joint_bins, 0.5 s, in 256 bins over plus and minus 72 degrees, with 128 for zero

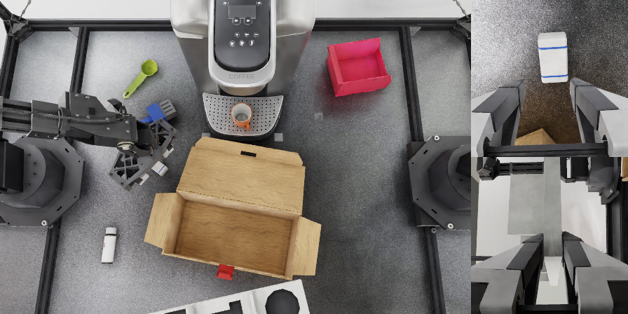R joints 65 33 -4 -84 103 -152, -297 -93 243, 62 78 1, 2 0 -100, 13. L joints 8 -2 46 -1 47 -132, 32 198 46, -1 1 -100, 78 -63 -1, 36. Camera -165 1 815, 27 2 -96, 1 -100 -2

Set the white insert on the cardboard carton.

128 128 128 128 128 128 0 118 122 112 129 148 138 126
